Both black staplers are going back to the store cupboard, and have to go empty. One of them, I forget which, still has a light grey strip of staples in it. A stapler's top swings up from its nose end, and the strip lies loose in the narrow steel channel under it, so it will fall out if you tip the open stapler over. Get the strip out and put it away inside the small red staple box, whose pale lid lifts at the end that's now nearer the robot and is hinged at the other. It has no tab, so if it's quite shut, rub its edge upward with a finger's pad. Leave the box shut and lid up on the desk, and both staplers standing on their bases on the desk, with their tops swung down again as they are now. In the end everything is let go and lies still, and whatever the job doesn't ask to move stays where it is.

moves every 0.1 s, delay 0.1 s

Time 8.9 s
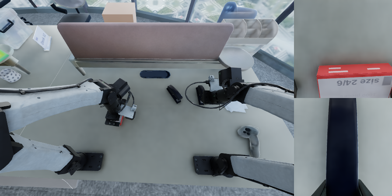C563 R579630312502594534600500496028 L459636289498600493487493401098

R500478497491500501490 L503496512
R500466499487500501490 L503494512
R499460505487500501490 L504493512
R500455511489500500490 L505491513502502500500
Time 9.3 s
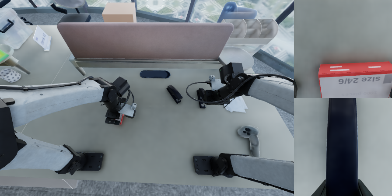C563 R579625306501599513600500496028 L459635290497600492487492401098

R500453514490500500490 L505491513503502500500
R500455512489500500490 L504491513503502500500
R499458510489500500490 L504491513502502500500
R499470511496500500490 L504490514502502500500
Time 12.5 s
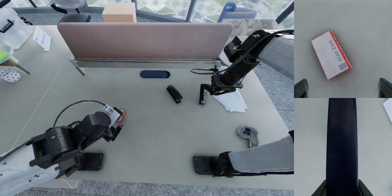C563 R579608308500600493600500496028 L459623277522582553585510448074

L493495504510477492500
L494494503511479492500
L495496502511480492500
L495495502511479492500
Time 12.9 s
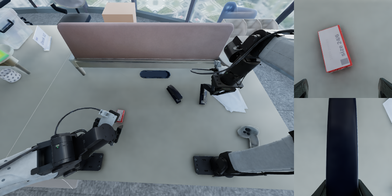C563 R579608308500600493600500496028 L458624276518577561593507464074

L495495502512479491500
L494496501511480492500
L493495503510484494500
L495493506508489496500
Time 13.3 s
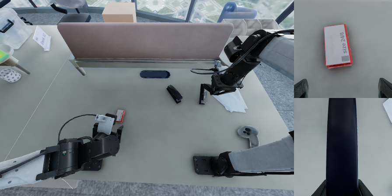C563 R579608308500600493600500496028 L458624274512573568598502480074

L496493506507493498500
L497493505506496499500
L498494504505498500500
L498494503505499501500
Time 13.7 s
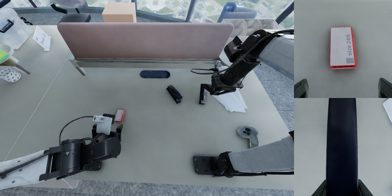C563 R579608308500600493600500496028 L457624275511571570599500485074

L498495503504499501500
L499496502
L500498501
hold
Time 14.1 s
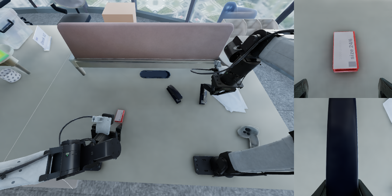C563 R579608308500600493600500496028 L457623276509568573599501486074

hold
hold
hold
R500509502505500500490 L503506508503500500500
R500517504510500500490 L505511517507499499500
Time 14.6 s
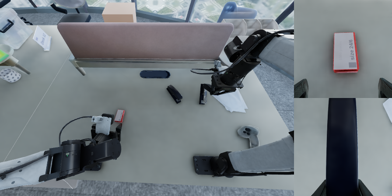C563 R579608309500600496600500496028 L458622276511567574599498486074

R500530501514500499490 L501516520508499502500
R500541495513500499490 L494519519507499506500
R500546492512500500490 L494518515505500507500
R499547490511500500490 L493519512502500507500
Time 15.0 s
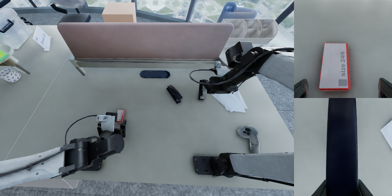C563 R580616315501598522600500496028 L461628282512560579599496488074

R499544488507500500490 L493514508500500506500
R500541487504500500490 L493508504500501505500
R500539488503500500490 L496503502500501503500
R500537489503500500490 L497502501
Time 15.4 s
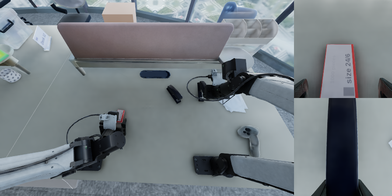C563 R580626316502593536600500496028 L459631284510560580599500488074

R500529487 L498501501
R500520486497500500490 L498501502
R500515488496500500490 L498501501
R500513491497500500490
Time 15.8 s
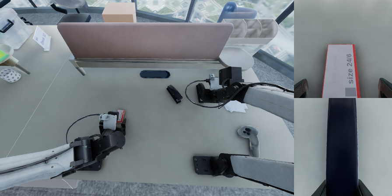C563 R580630315502593538600500496028 L459631284509560580599501488074

R500512491497500500528
R500512491497500500528
R500512490496500500522
R500509493497500500500
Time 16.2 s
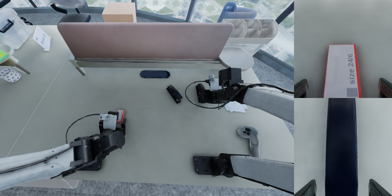C563 R579631313502593537600500496055 L459631284509560580599501488074

R500506496
R500505498
R500504498
R500503499
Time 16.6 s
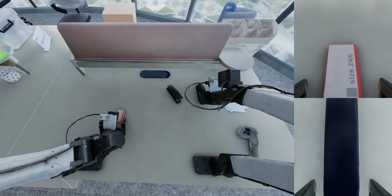C563 R579632313502593537600500496055 L459631284509560580599501488074

R500490499499500500511
R500476499499500500511
R499460501501498500505
R497442511507496500500
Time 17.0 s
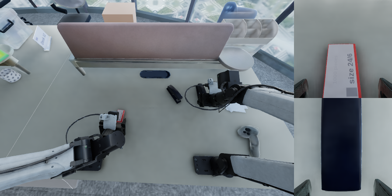C563 R579631308501596528600500496065 L459631284509560579599501488074

R497444515509495500500
R483456513507490500500
R469467509505484500500
R465472507504484501500
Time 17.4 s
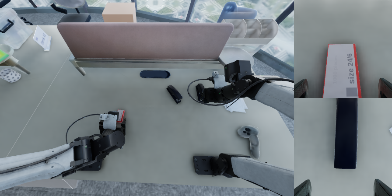C563 R575620309500595531600499504065 L459631284509560579599501488074

R463474508505483501500
R460477508505483501500
R459480508505483501500
R458483507504483501500
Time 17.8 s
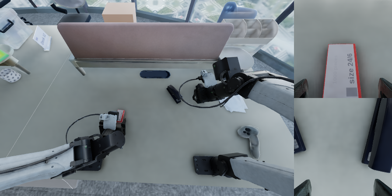C563 R563617309494595531598499522065 L459631284509560579599501488074

R457486506503483501500
R459489506502484501500
R465502509501486501500
R471511512502488501500
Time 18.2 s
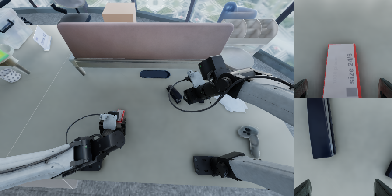C563 R550617310488595530593500538065 L459631284509560579599501488074

R476514513502490501500
R483515509501493501494
R490516505500496501494
R494517503
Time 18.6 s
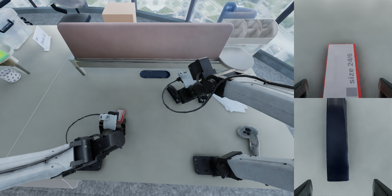C563 R545622314485594532590499544060 L459631284509560579599501488074

R496515499
R496512499
R496510499
R496510499
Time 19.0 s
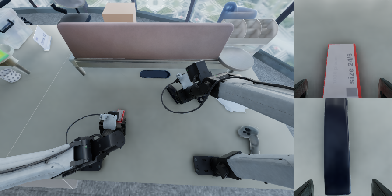C563 R544626315485594532590499544060 L459631284509560579599501488074

R496511498
R496511498
R496511499
R497508498
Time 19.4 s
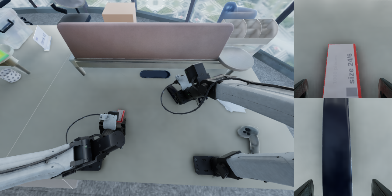C563 R544629315485594532590499544060 L459631284509560579599501488074

R497505498
R497502498
R497502499
R497501499
R497501499
R497501499
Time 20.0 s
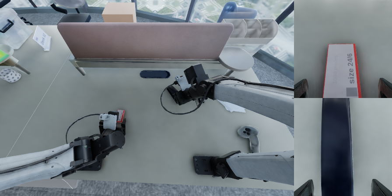C563 R544630315485594531590500544060 L459631284509560579599501488074

R498500499
hold
hold
hold
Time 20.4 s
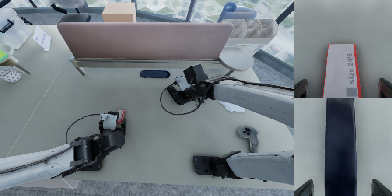C563 R543630315484594530589500545060 L459631284509560579599501488074

R500500500500500500460 L500500500500500500460
R500500500500500500460 L500500500500500500460
R500500500500500500462 L500500500500500500480
R500500500500500500472
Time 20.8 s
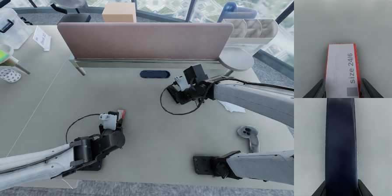C563 R543630315484594530589500545028 L459631284509560579599501488037

R500500500500500500473
R500500500500500500473
R501489499496500498490 L500500500500500500506
R501478498492500496490
R501467500489500494490 L500495501494500501500
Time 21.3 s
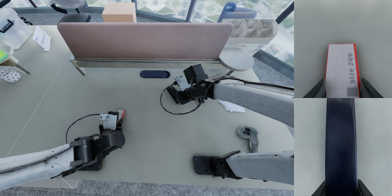C563 R544628312487596523589501545028 L459631284509560579599501488037

R499461506490500493490 L500490501488500501500
R498456511491500493490 L505484503482501499500
R498454513492500492490 L512481503478502497500
R500457512492500492490 L516481504477504497500
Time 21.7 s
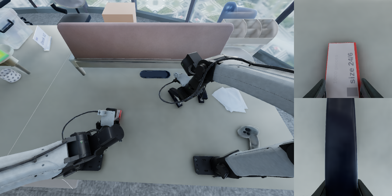C563 R544618309496600501589503546028 L454629284500574568600506493037

R501460511491501492490 L519481505476505496500
R500472511496501495490 L519482506476505496500
R499484513502501497490 L519483507476506496500
R500490509504501498490 L519484508477506496500
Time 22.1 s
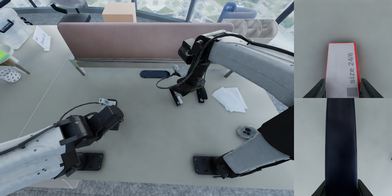C563 R544610310501600491589503546028 L455625286497589545600506494037

R501491507504501499490 L518485509477506496500
R501491506503501499490 L518486510477506496500
R502491506503501499490 L517487511477505495500
R501492506503501499490 L517488512477505495500
